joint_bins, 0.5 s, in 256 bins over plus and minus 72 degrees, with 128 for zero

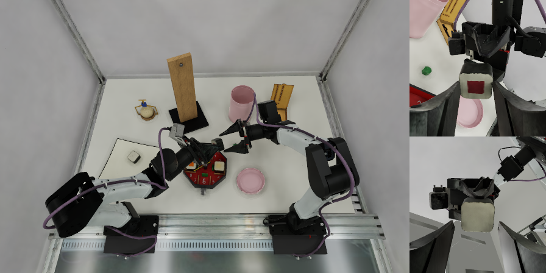R joints 17 95 53 -10 -74 85, 249 -46 208, -11 97 -22, -70 -24 -68, 54. L joints -52 73 23 51 -5 -45, 231 -1 213, 69 -73 0, -50 -47 72, 41. Camera -160 2 970, 49 3 -87, 0 -100 -3

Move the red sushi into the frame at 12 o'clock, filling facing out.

120 130 136 96 125 103 162 131 129 133 113 131 129 0
